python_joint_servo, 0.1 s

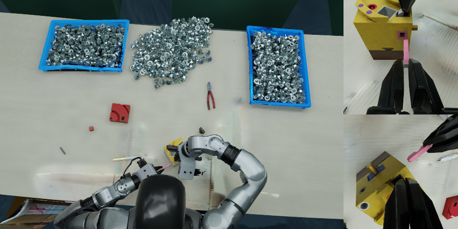R joints -84 -52 68 -6 -6 -35 68, 220 -21 114, -12 34 -93, 0 94 34, 0. L joints -1 62 -28 -52 -40 29 1, 181 32 81, 50 -72 -49, -82 -57 0, 5. Camera 42 -8 1158, 31 1 -95, 7 -100 1
right.servo_j([-1.474, -0.915, 1.179, -0.108, -0.099, -0.614, 1.182])
right.gripper.move(0.000)
left.servo_j([-0.025, 1.082, -0.493, -0.905, -0.693, 0.515, 0.025])
left.gripper.move(0.005)

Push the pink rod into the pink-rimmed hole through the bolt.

right.servo_j([-1.455, -0.906, 1.190, -0.088, -0.139, -0.623, 1.162])
left.gripper.move(0.000)
